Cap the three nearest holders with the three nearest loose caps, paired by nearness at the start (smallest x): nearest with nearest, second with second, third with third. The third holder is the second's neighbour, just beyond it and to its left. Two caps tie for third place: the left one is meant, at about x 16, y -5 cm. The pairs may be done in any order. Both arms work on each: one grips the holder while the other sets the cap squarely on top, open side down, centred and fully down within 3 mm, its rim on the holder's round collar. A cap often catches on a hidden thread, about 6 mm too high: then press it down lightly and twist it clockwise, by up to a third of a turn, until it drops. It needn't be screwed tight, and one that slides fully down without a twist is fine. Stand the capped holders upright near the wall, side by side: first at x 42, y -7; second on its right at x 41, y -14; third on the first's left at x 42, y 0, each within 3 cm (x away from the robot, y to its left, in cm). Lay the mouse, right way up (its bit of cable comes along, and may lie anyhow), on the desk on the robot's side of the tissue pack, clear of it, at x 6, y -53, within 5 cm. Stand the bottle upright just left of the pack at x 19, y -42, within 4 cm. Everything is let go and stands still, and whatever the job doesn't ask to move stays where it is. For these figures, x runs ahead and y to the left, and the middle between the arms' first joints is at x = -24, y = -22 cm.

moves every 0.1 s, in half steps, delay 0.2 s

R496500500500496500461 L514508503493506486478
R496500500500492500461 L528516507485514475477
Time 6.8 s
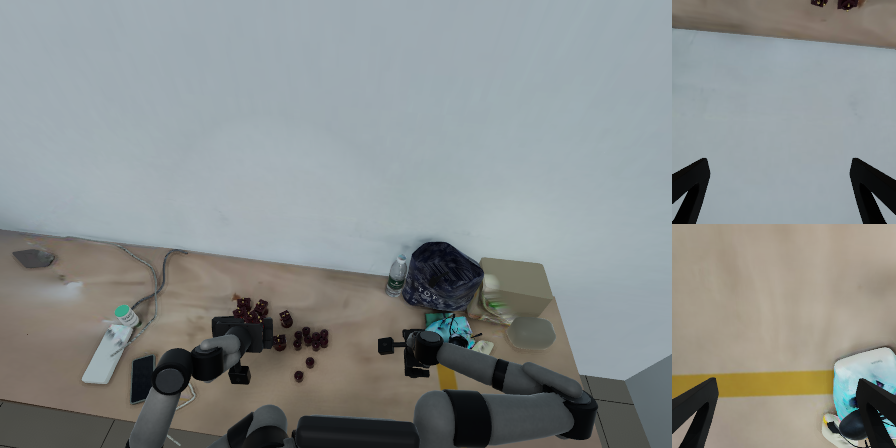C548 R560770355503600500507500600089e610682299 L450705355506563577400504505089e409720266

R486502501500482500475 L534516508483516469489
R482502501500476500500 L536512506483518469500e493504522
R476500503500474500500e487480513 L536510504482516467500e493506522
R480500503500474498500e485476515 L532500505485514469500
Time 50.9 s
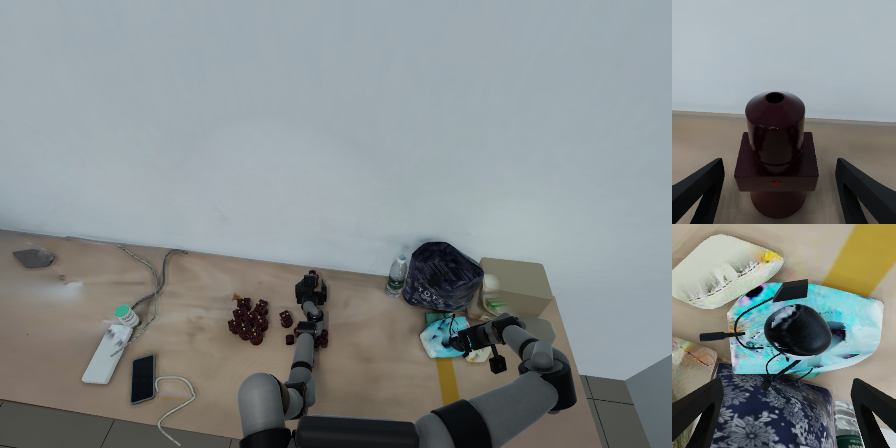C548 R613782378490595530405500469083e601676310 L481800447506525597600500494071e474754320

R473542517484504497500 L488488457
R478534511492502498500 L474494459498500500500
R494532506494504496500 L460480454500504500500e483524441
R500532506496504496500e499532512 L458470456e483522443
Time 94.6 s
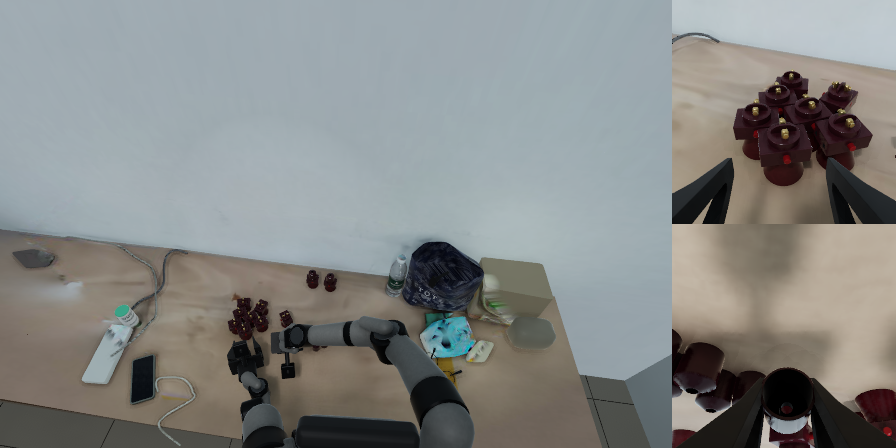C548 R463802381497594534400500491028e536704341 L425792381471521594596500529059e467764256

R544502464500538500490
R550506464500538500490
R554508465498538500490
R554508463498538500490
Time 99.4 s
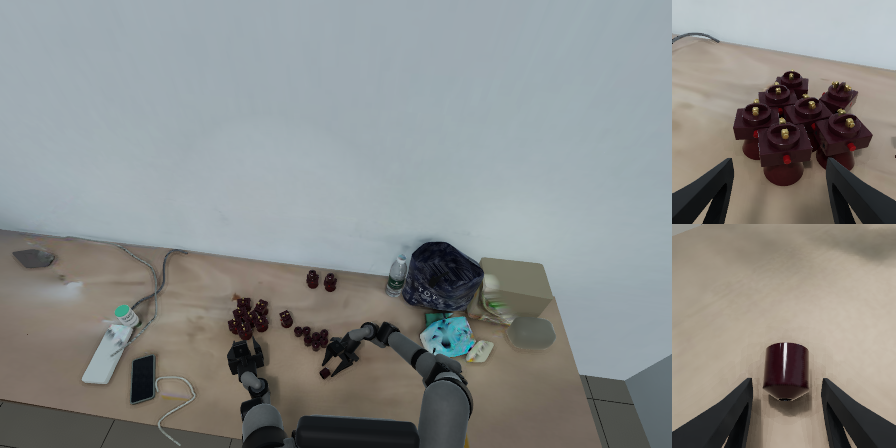C548 R496807360438554443432500573044e572734328 L425792381471521594596500529059e467764256

R498494500
R500494500
hold
hold
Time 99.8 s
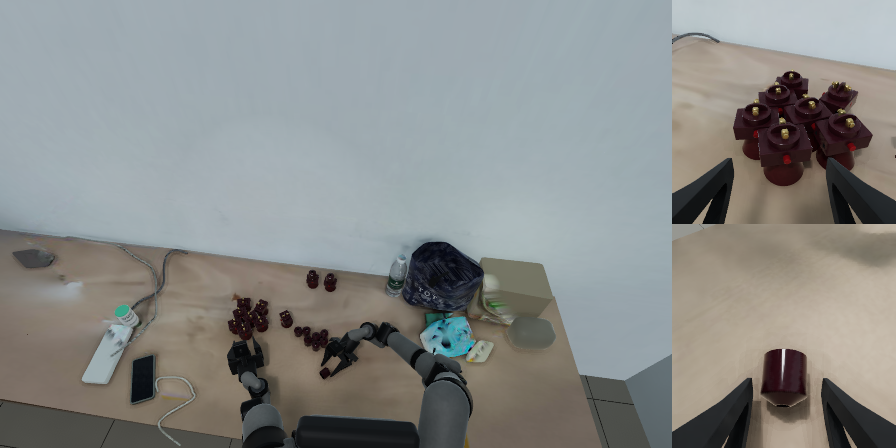C548 R495806360438554442432500573044e571734328 L425792381471521594596500529059e467764256

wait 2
R496504494
R494510490500504500500
R492510490
R493514488500506500500
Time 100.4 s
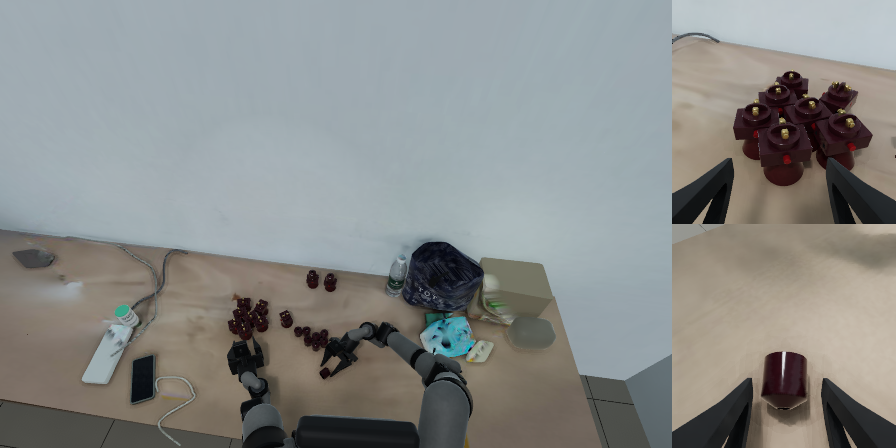C548 R495806359438553442431500573044e571734328 L425792381471521594596500529059e467764256

R502512494
R506510498
R506508500502502498460
R504506500502502500460
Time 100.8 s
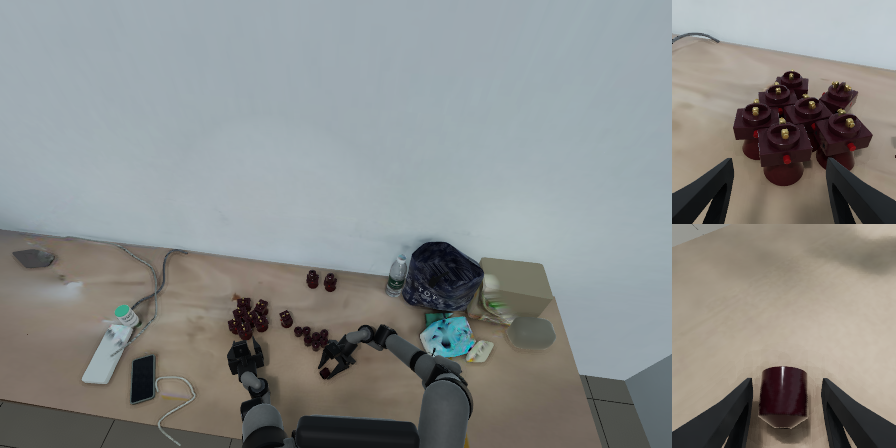C548 R493806358437553443433500574044e572734327 L425792381471521594596500529059e467764256

R504506500500502500471
R504506500500502498474
R502504500500500500474
R502504500500500500474
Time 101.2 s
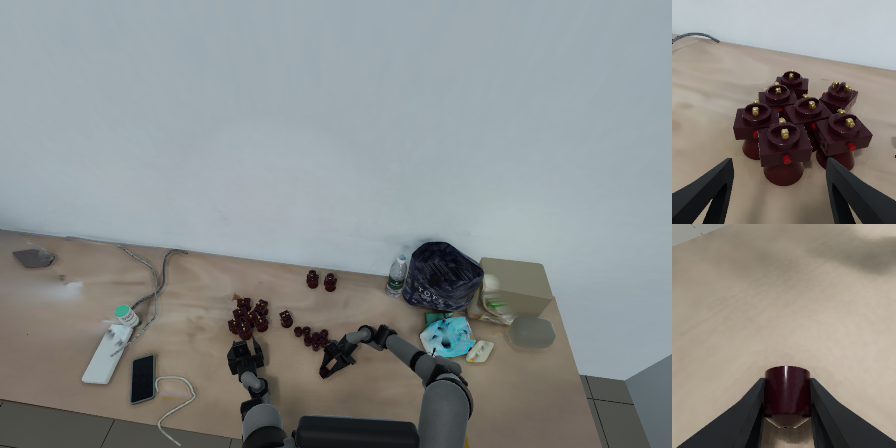C548 R493806358437553443433499574028e572734327 L425792381471521594596500529059e467764256

R502488500
R502472500502500498490
R504472500512496493490
R500472510524490491490
R500484510532486489490
R500494506533484486490
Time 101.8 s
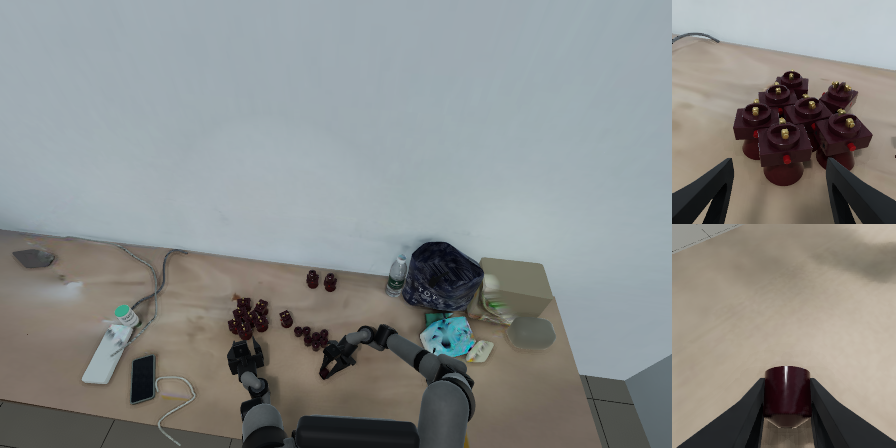C548 R493804356439556444432498573028e576731327 L425792381471521594596500529059e467764256

R502498506533484484490
R502496508533484486490
R500494508533486486490
R502496508533486486490
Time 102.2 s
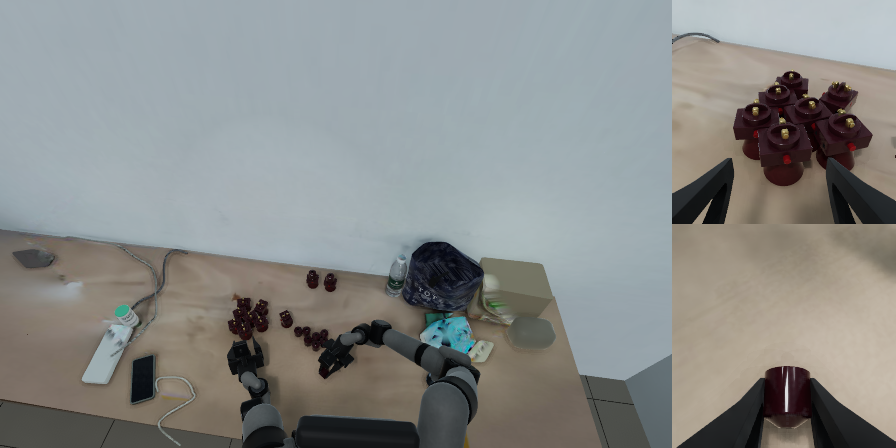C548 R493803356451573453424489564028e578725328 L425792381471521594596500529059e467764256

R500496506533484486490
R500496508533484486490
R498494508533484486490
R498494508533484486490
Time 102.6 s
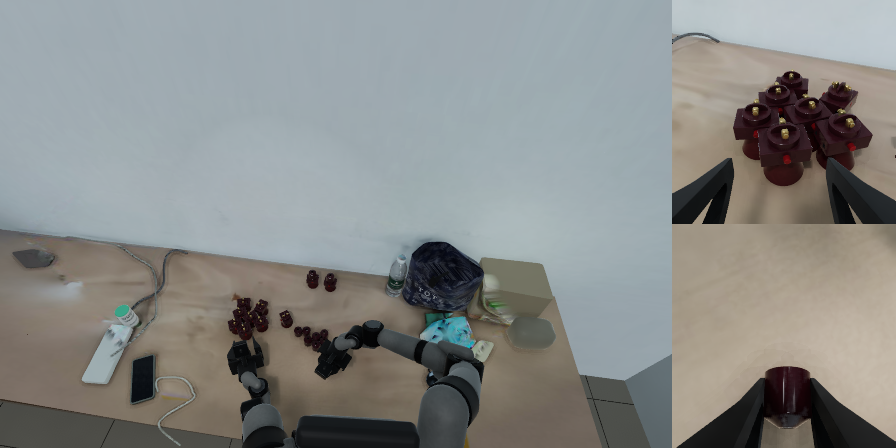C548 R493804357463587467416484552028e580720330 L425792381471521594596500529059e467764256

R498494510533484486490
R498494508533484486490
R496492508535484486490
R494490506535484486490
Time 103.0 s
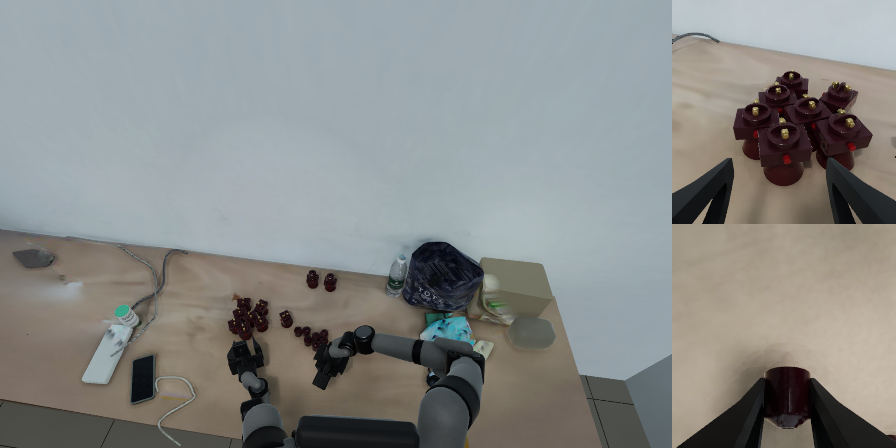C548 R493804357475595484410482539028e579716331 L425792381471521594596500529059e467764256

R490490506534484488490
R488490507534484488490
R490490506533482486490
R490490504533482486490
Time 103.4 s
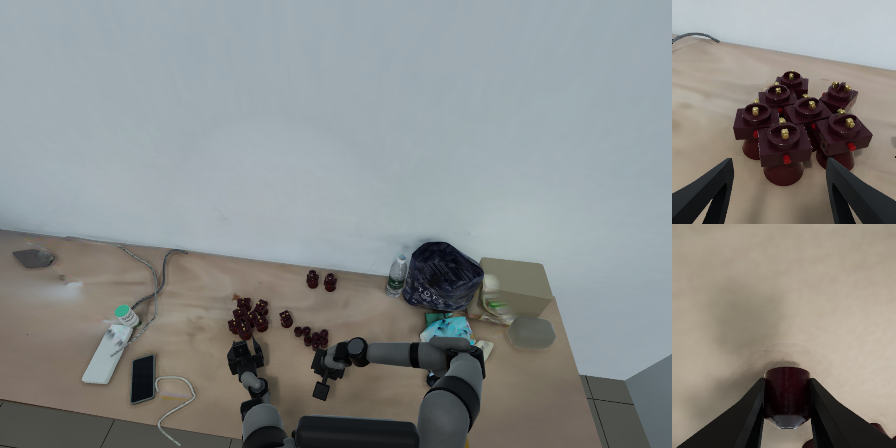C548 R494804358485599505405484526028e578713332 L425792381471521594596500529059e467764256

R490490506533484486490
R492492504533484484490
R492490502533484484490
R490488504533484486490
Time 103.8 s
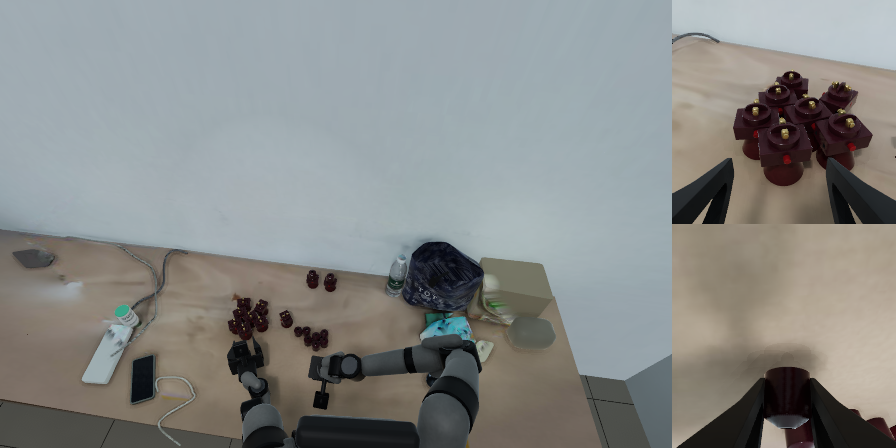C548 R493804358492596527401488511028e575711334 L425792381471521594596500529059e467764256

R490490504531484487490
R490490506533484484490
R494492508522490491490
R494492506508498498490e496504500
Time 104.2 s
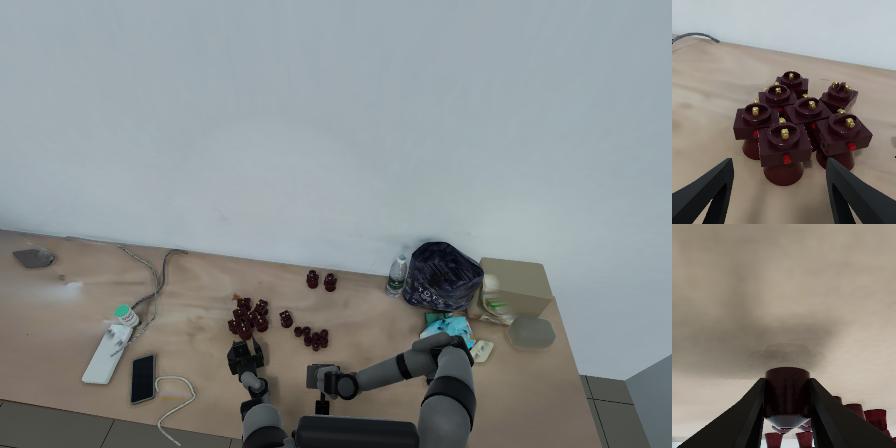C548 R492804358496589544400495500028e571710335 L425792381471521594596500529059e467764256

R498494508
R500494506
hold
hold
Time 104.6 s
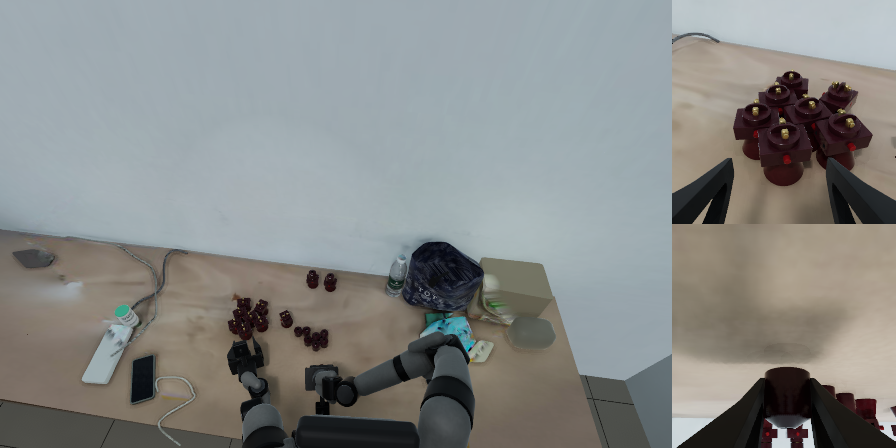C548 R491803359496585553400499495028e568710336 L425792381471521594596500529059e467764256

hold
hold
hold
hold
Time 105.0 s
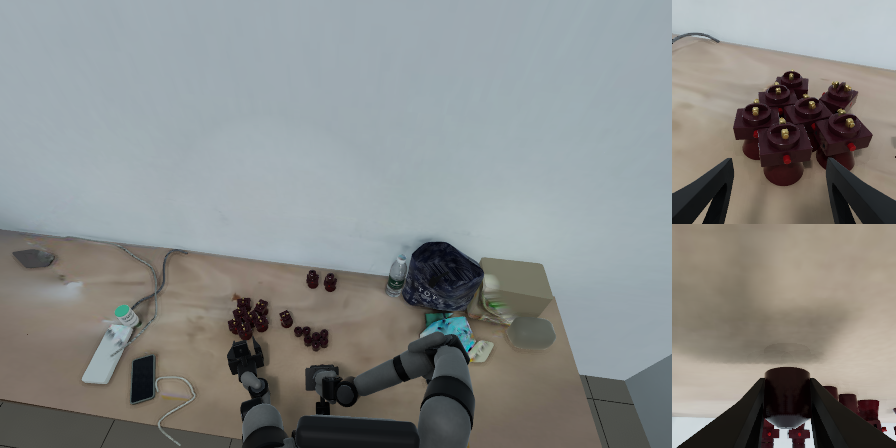C548 R492803359498585553400500496028e568711336 L425792381471521594596500529059e467764256

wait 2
R500508500
R500516500
R498522500
R498526498
R494522496
R492516496
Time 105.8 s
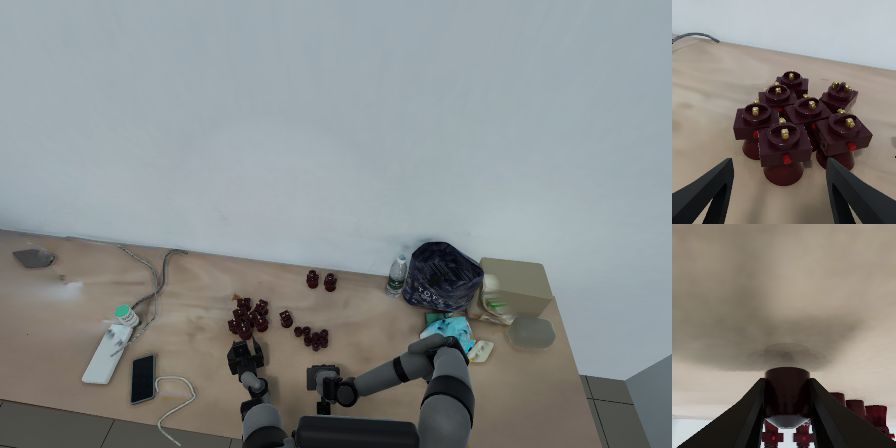C548 R493805360499585553400501497028e568712335 L425792381471521594596500529059e467764256

R492508496
R492504496
R492502496498496502524
R492502496498496502524
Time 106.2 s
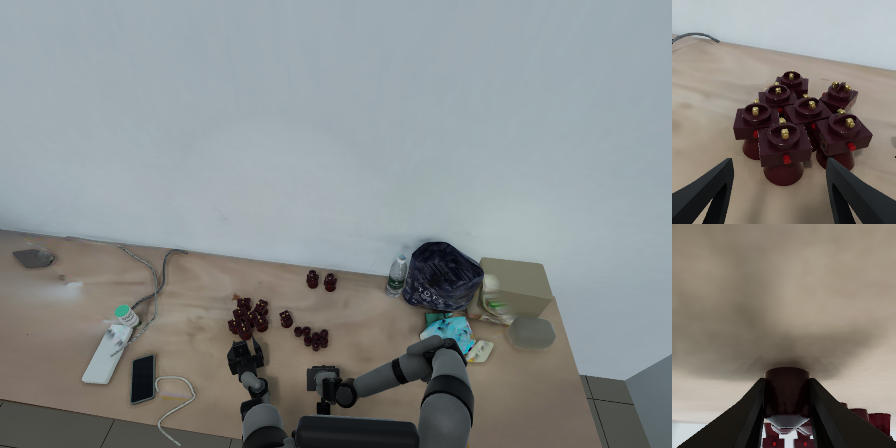C548 R493808360500585553400501498028e568714335 L425792381471521594596500529059e467764256

R494504496500498500521
R496504496
R496502496
R500502496
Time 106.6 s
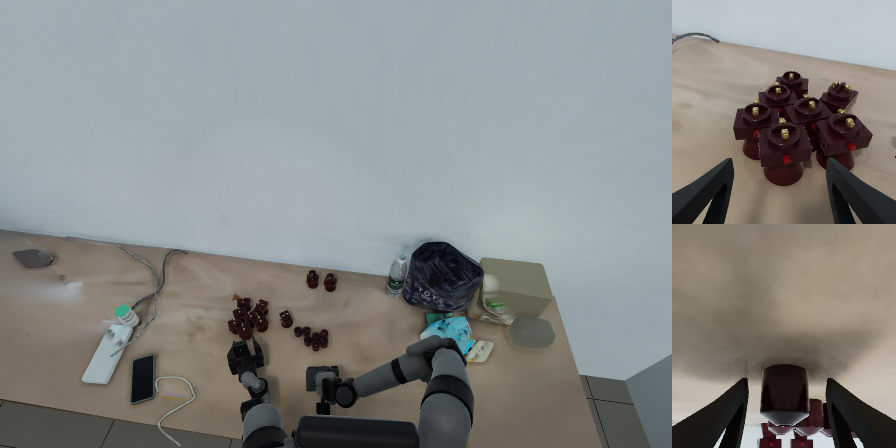C548 R492808360499585553400501496050e567714335 L425792381471521594596500529059e467764256

hold
R500496498494496500500
R498490498488494501500
R500480500480488497500
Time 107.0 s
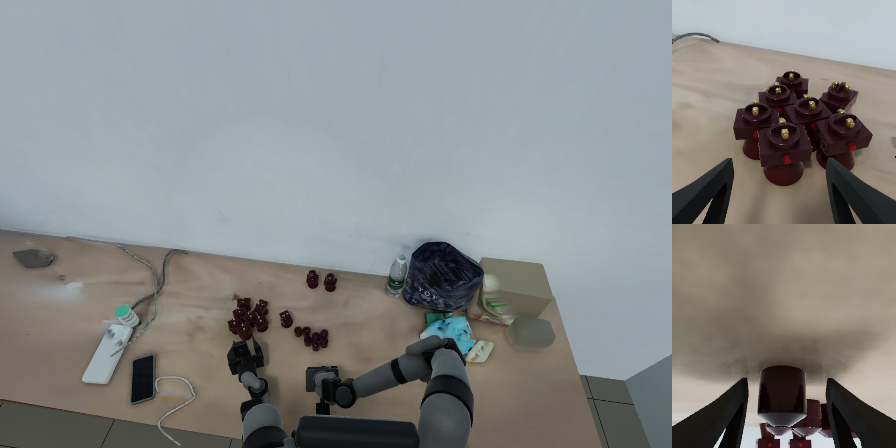C548 R492808359498585553400501495050e567713335 L425792381471521594596500529059e467764256

R503470512476484497500
R505472512474482495500
R506478510474482493500
R504480508474480491500
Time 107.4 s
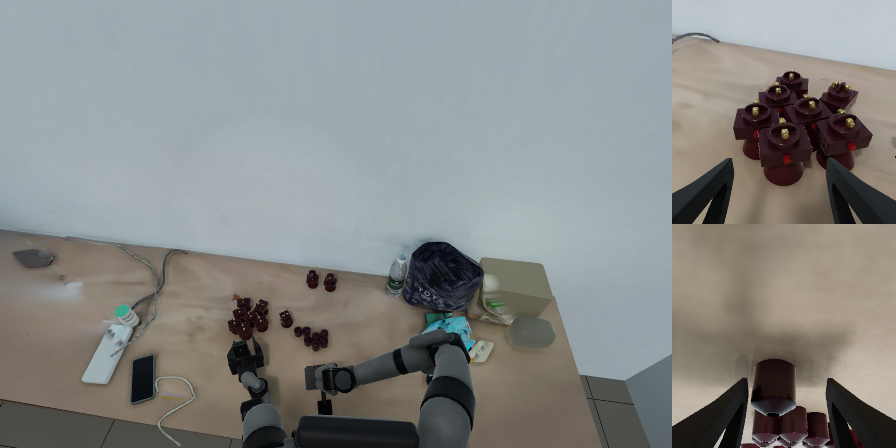C548 R491805357495592538401501485050e569708337 L425792381471521594596500529059e467764256

R505482512476480491500
R498480510476480493500
R494478506476480495500
R494478508476480493500
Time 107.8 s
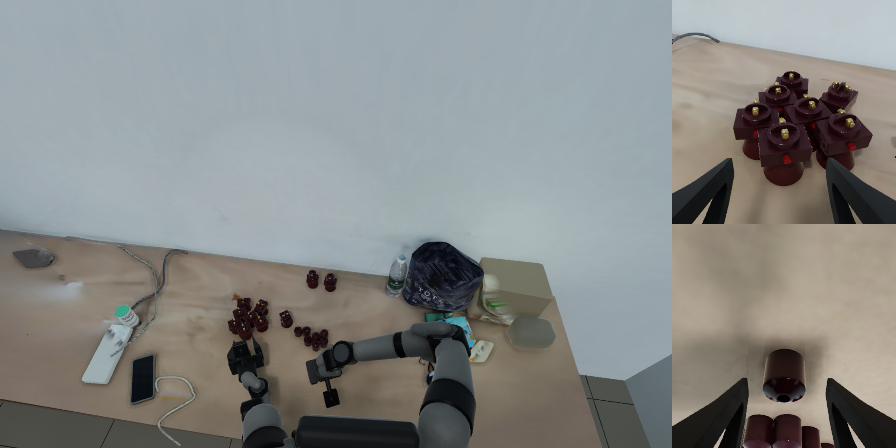C548 R493803358497598518404503471050e567702339 L425792381471521594596500529059e467764256

R496478508476478493500
R492484506486488499500
R492490504
R496494500
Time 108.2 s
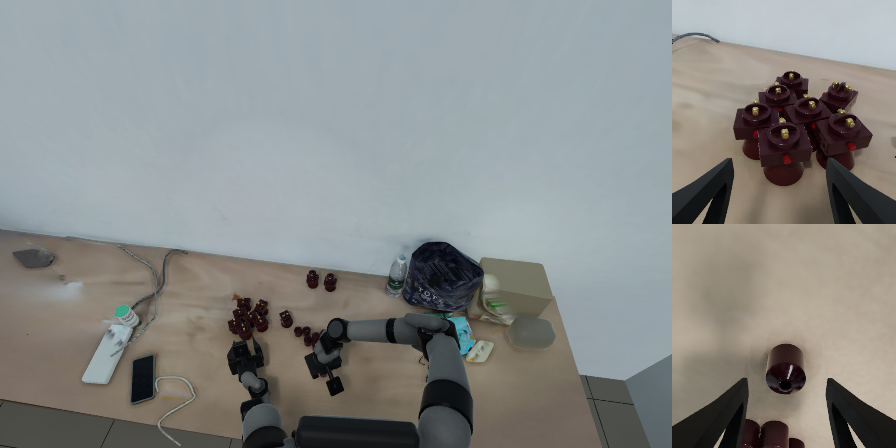C548 R493800359501600501410502457050e562700341 L425792381471521594596500529059e467764256

R496494500
R496496500
R496496502
R498496502
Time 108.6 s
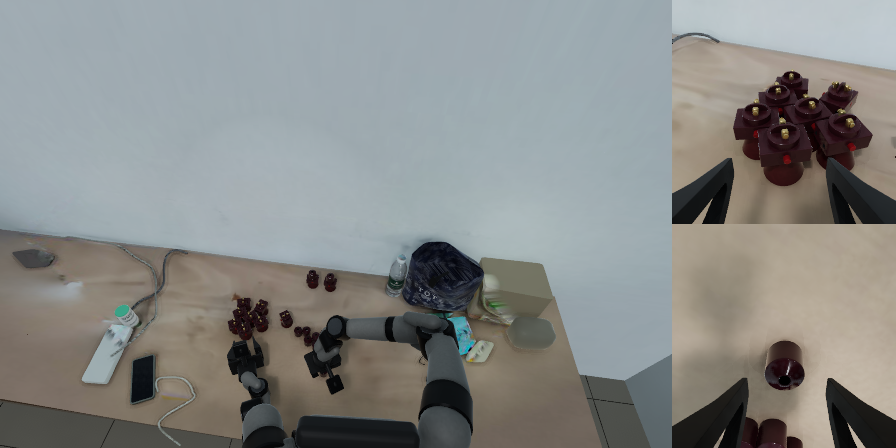C548 R493799359501600500410501457050e561699341 L425792381471521594596500529059e467764256

R498496502
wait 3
R502506504 L500508506500496500500
R502512510 L501516512500490500500
R504520508 L499534524500480500500
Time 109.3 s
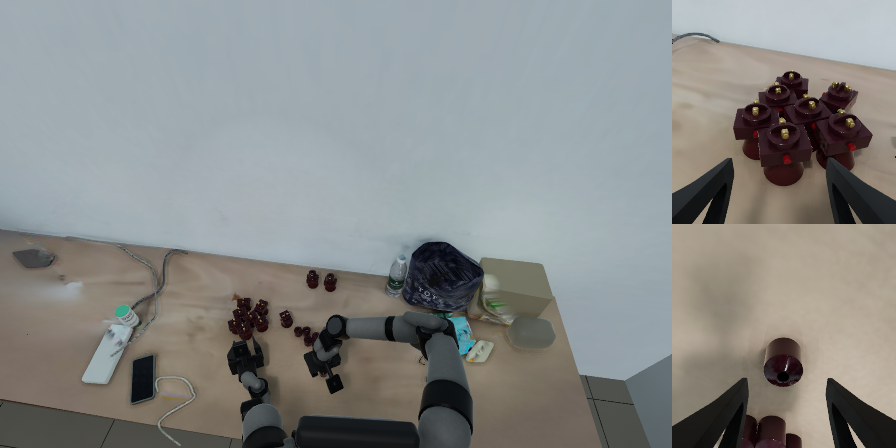C548 R492799359500600500410500457050e561699341 L425792381471521593596500530059e468764257

R504524502 L498544534500474500500
R502528494 L494534538500482500500e549512568
R502528496 L488516537502490500500e539508558
R502524498 L485506533504494500500
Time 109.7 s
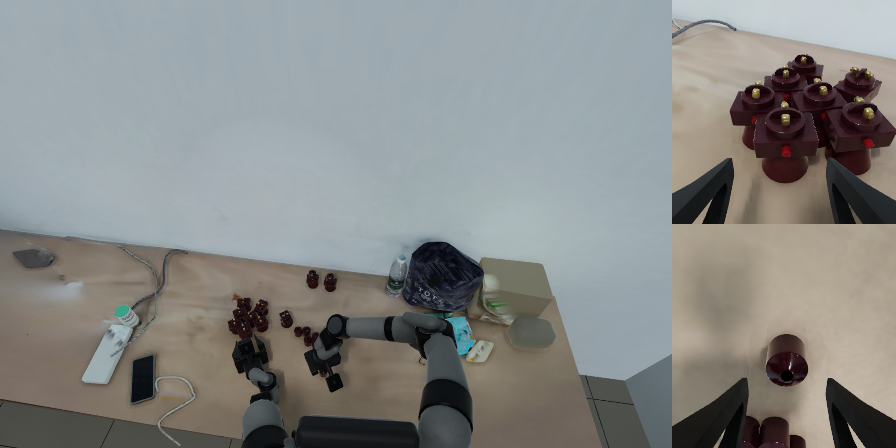C548 R492801361500600500409500458050e560700341 L425798384461522589591500540059e471766263

R504524496 L485506533
R506520496 L487504523
R506516494 L491500516
R506510496 L496498508
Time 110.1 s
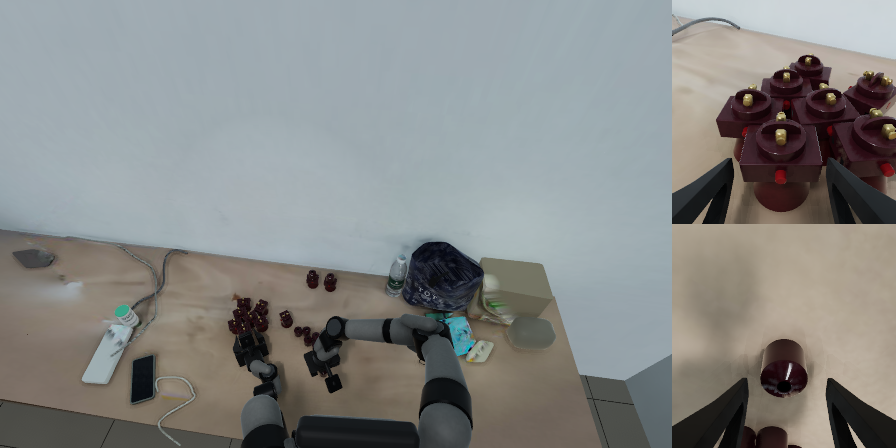C548 R492804361499600500409499458050e559703341 L422801392457521588590500544059e475767273

R506510496
R506510498500498498460 L498502500500500500460
R506508496500498498460 L498502500500500500460
R504506496500498498465 L500502500500500500460
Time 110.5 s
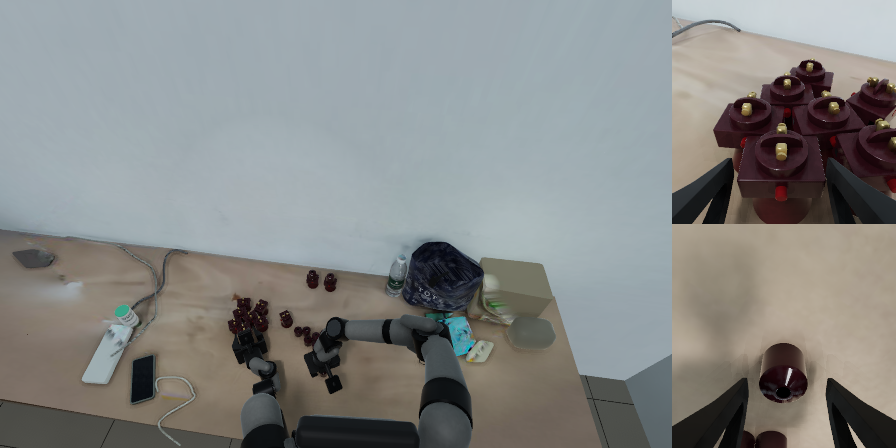C548 R492805361499600500409499458043e559703341 L422801393456521588589500545053e474767275

R504504496500498498474 L500502500500500500460
R504504496500498498474 L500500500500500500460
R502504496500498498474
R502484496 L505490488
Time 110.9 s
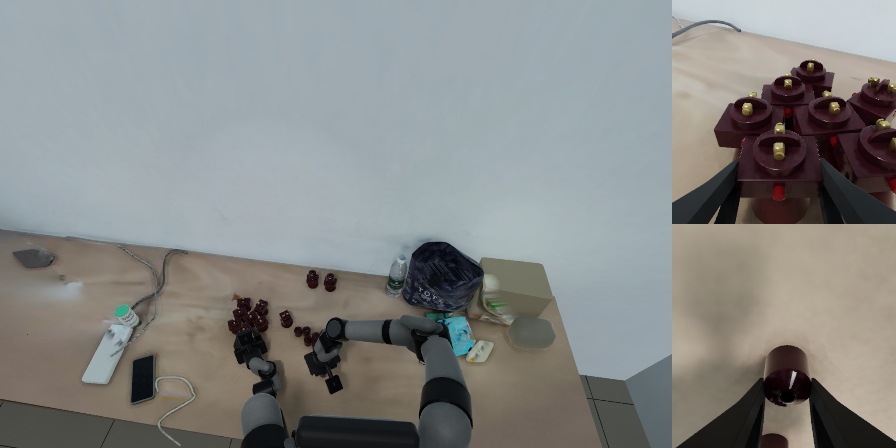C548 R492805361500600500410500457028e559703341 L421801393456520588589500545047e474767274

R502466496 L511480477
R502444498 L511454477
R511430512 L511440483
R511424514 L506424492
R505422514 L504424496
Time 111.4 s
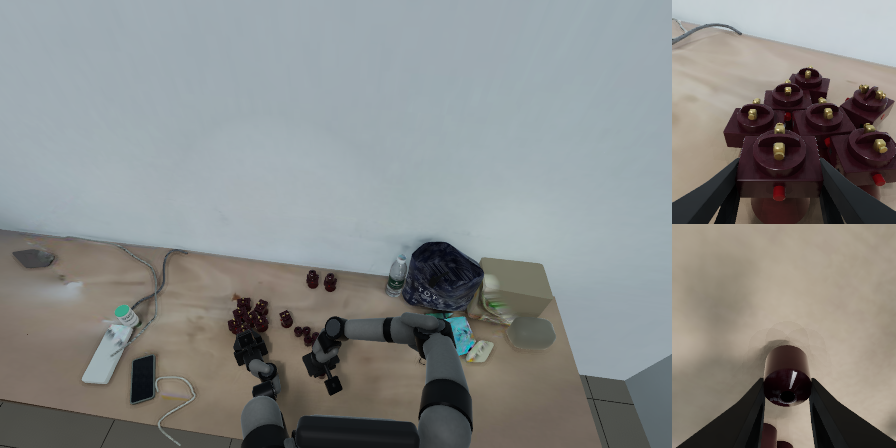C548 R491799358499600499410499455028e560699341 L423795390457521588590500544047e475767271

R504452510 L502454496
R506480510 L502486496
R506494508 L504506498
R504496504 L504504498
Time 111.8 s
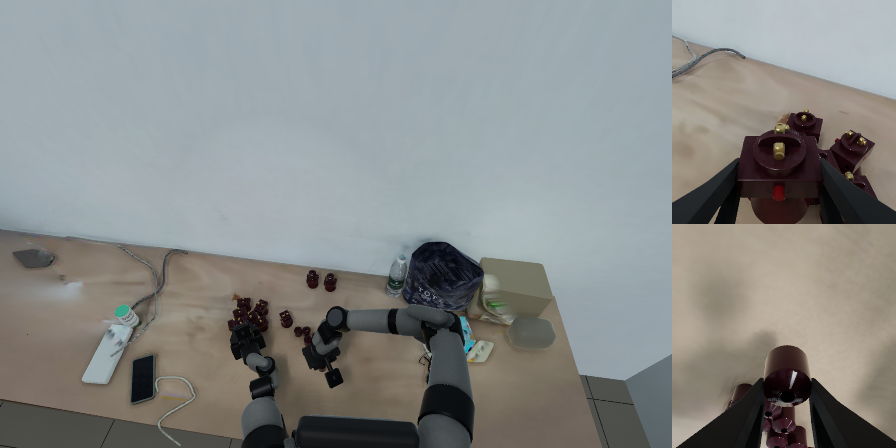C548 R492788359500600500410500456028e563692341 L423782390456519588589499545047e476767268

R504496504 L504502498
R502496504 L502502498
R502496502
R500496502
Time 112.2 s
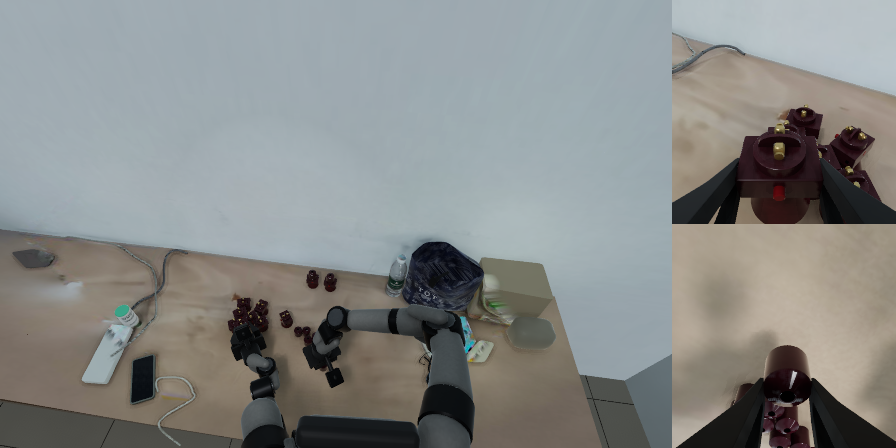C548 R492788360500600500410500456028e563692341 L423783389456520588589499545047e476767268

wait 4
R500498500 L508500498500508500490
R498496500500498500490 L516500495500516500490
R496488502500492500490 L530498489500530500490
R494482502500490500490 L535496484500538500490e478492455
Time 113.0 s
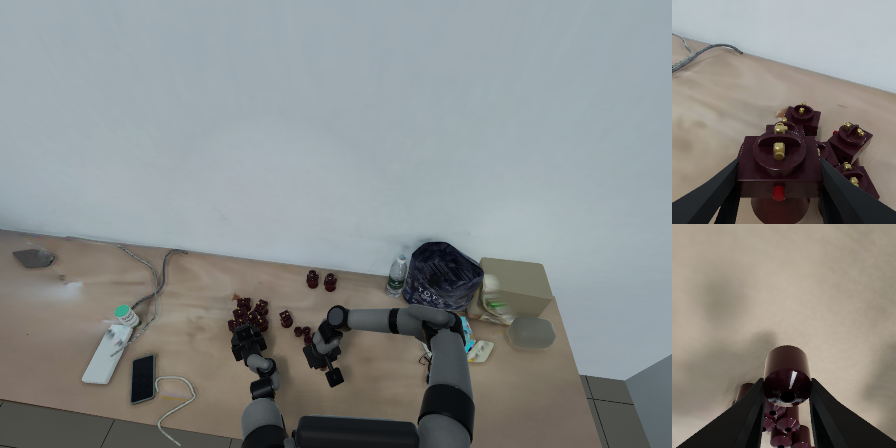C548 R492788360500600500410500456028e563691341 L425784389459521589591500542047e475767266

R490476506502486502490 L539498482500540500490e472490453
R486472505502482502490 L539500482500540500490
R484470505502482502490 L539494484502540500490
R482470505502482502490 L541494484502540500490
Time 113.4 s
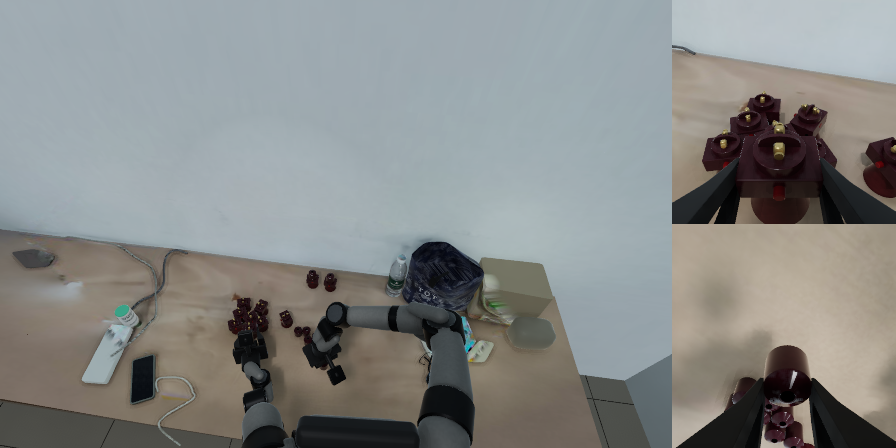C548 R492784359501600499414500449028e562690341 L432785386483522596598500518047e470765258

R484472505502482502490 L543494484502540500490
R486472505502482502490 L541494482500542500490
R486472507502482502490 L541494482500542500490
R486474507502480502490 L541492484502540500490
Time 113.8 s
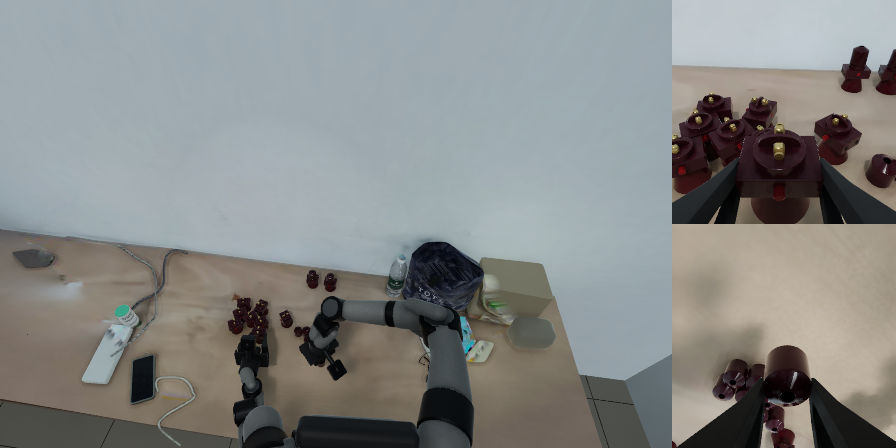C548 R490778359501600499421500439028e560687341 L440785383510522597599500490047e463762252

R484476505500480502490 L543496484502540500490
R486478503500482502490 L539498482500540500490
R486480503502482502490 L539500480500540500490
R486482503502482500490 L539496480502540500490
